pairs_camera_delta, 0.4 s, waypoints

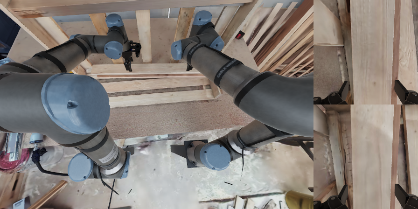R 216 -276 772, 4 34 94, -1 94 -34, 88. L -183 -277 788, 3 34 94, -1 94 -34, 87. Camera 761, 3 -34 -94

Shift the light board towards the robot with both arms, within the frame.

R: position x=+2 y=+14 z=+30 | L: position x=+1 y=+14 z=+29 rotation rx=+0.1 ry=-0.1 rz=-0.3 grip=+1
